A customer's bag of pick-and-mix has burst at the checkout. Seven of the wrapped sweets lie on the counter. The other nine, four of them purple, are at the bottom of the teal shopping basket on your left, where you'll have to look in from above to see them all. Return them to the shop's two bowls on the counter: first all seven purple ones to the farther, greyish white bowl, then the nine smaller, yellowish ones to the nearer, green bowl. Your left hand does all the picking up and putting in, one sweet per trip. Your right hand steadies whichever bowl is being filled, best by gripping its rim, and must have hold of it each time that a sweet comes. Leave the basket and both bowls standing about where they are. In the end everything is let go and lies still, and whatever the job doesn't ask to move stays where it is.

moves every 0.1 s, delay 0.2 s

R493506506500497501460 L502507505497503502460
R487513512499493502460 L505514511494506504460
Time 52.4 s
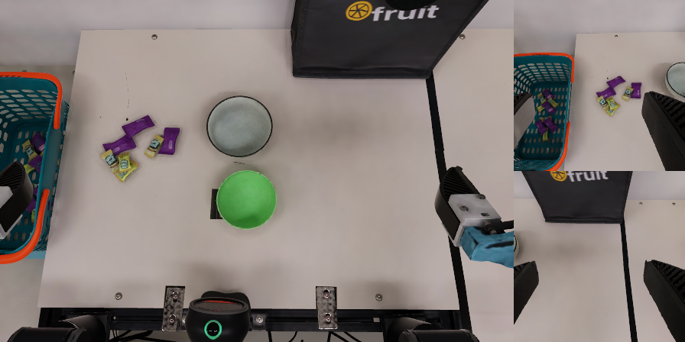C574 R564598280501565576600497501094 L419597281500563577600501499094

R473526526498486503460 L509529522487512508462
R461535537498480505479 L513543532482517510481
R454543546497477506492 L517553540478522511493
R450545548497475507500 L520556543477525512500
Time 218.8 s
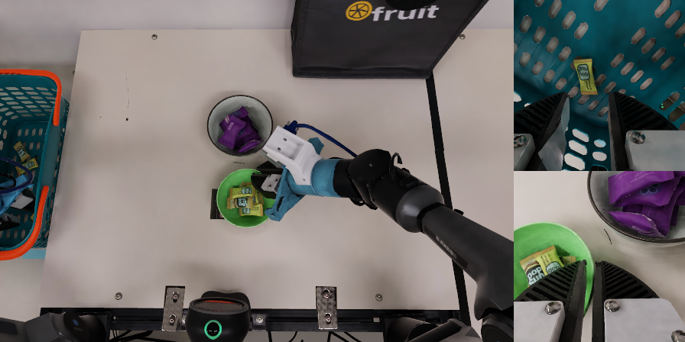C574 R498668299436574522550517585007 L371698285501600501577499564033

L495504499
L495504499
L495504499
L496503500
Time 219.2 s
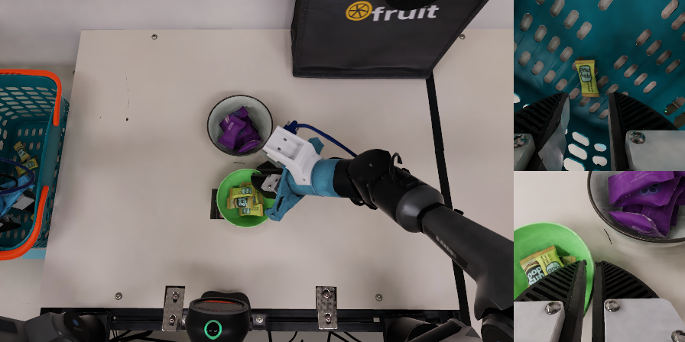C574 R498668299436574522550517585007 L371699284501600500576499565033

L497501500
L498500501
hold
hold
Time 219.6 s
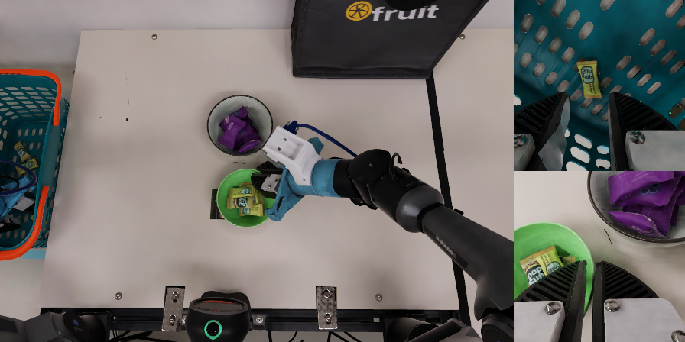C574 R498668299436574522550517585007 L370700284500600499577500564033

hold
L498512501
L497524501
L497532500501501501500
L498534500
L499528500
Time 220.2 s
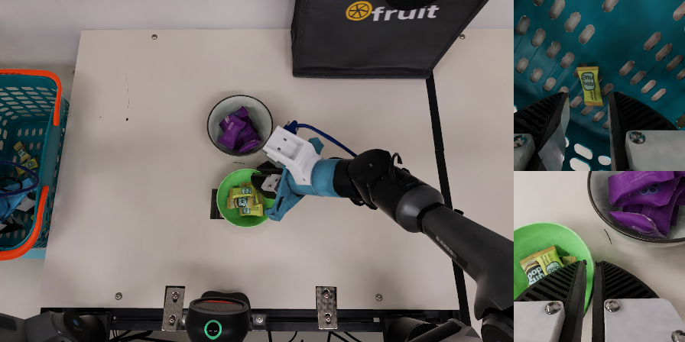C574 R498668299436574522550517585007 L369705284500600499577500564033

L502522498
L503513497
L503506497
L503503497
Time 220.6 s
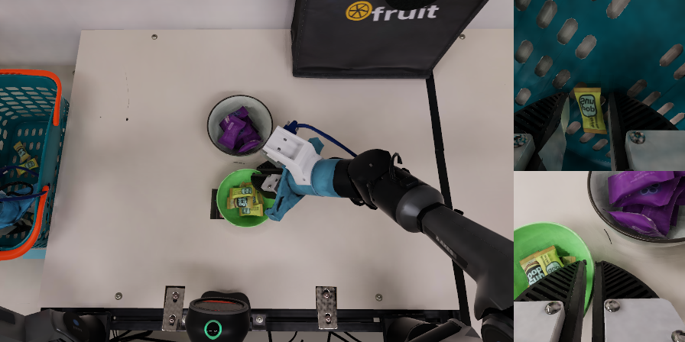C574 R498668299436574522550517585007 L368713285498600501577501564033

L503503497
L503504497
L503504497
L503503497
L503503497
L503504497499500499467
L503504497499501499467
L503503497499501499480
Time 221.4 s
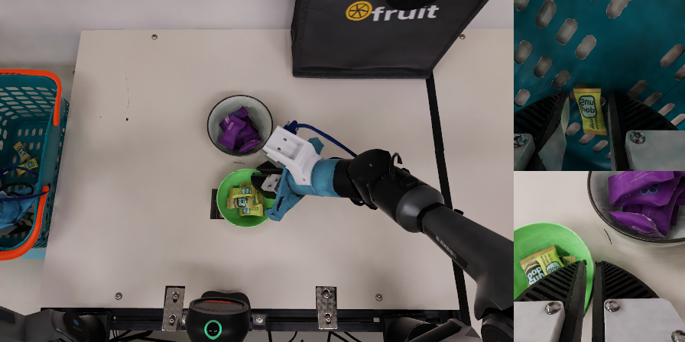C574 R498668299436574522550517585007 L368714285498600501577501564027

L503503497499501499480
L503503497499500499480
L503503497
L503503497
